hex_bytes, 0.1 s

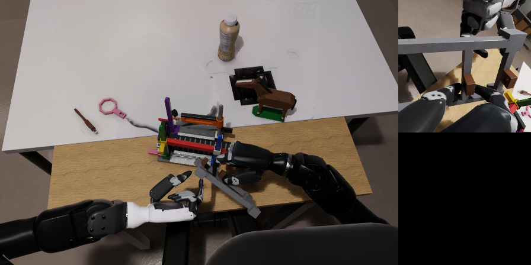R 39 696 226, -76 54 -35, -63 -50 59, 8, tips -1 99 169, -1 132 176, -14 100 120, -32 100 120, -50 102 118. L -9 657 214, 52 1 86, 80 34 -49, 23, tips -1 101 164, -4 142 174, 7 102 116, 26 106 115, 44 111 111. Camera 872, 0 90 45, 100 0 0

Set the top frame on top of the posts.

8908757A984F7A67A8FFF8008008008008008008008008008008008008008008008227DE7EF82E7D275FB2D800800800800800800800800800800800800800800800
